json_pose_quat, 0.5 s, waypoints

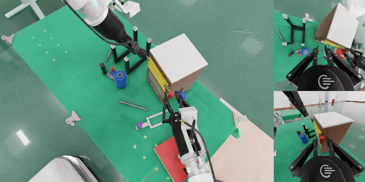R 552 -35 249, 54 77 -34, 82 -57 0, 35. L 570 165 292, 36 -31 -88, 7 -93 36, 27. Camera 307 -105 895, 24 25 -94, 72 -69 0
{"right": {"position": [0.552, -0.035, 0.249], "rotation": [0.266, -0.726, -0.379, -0.508], "gripper": 0.035}, "left": {"position": [0.570, 0.165, 0.292], "rotation": [0.173, 0.967, 0.069, 0.175], "gripper": 0.027}}

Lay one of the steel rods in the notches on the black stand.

{"right": {"rotation": [0.267, -0.726, -0.379, -0.508], "gripper": 0.036}, "left": {"position": [0.547, 0.156, 0.253], "rotation": [0.141, 0.952, -0.176, 0.206], "gripper": 0.026}}
